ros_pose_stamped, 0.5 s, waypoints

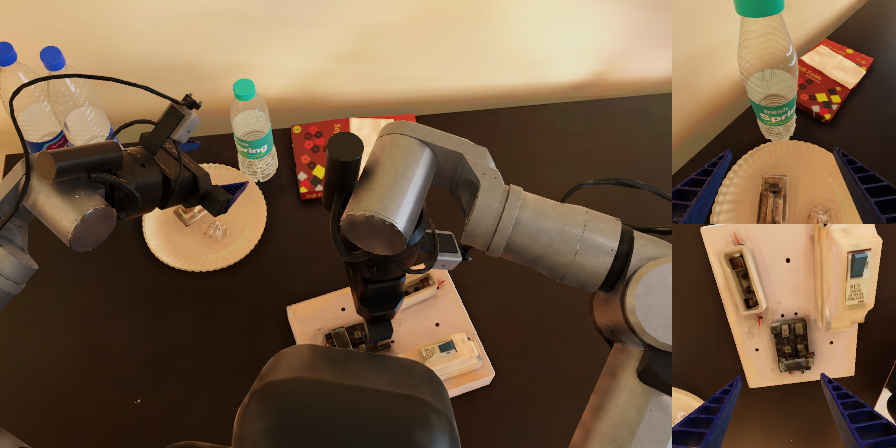R 326 -17 133, 0 1 -100, -94 -35 0, 79. L 533 220 110, 68 -47 -57, -57 -82 -1, 102. Camera -41 -34 994, 49 7 -87, 14 -99 0
right_pose: {position: {x: 0.3257, y: -0.0166, z: 0.1329}, orientation: {x: -0.822, y: 0.570, z: 0.003, w: 0.005}}
right_gripper: {position: 0.0794}
left_pose: {position: {x: 0.5330, y: 0.2201, z: 0.1105}, orientation: {x: 0.844, y: -0.267, z: 0.446, w: 0.136}}
left_gripper: {position: 0.1020}

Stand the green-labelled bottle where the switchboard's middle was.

right_pose: {position: {x: 0.3132, y: -0.0163, z: 0.1276}, orientation: {x: -0.852, y: 0.523, z: 0.001, w: 0.002}}
right_gripper: {position: 0.0799}
left_pose: {position: {x: 0.5452, y: 0.2199, z: 0.1145}, orientation: {x: 0.820, y: -0.237, z: 0.500, w: 0.143}}
left_gripper: {position: 0.1034}
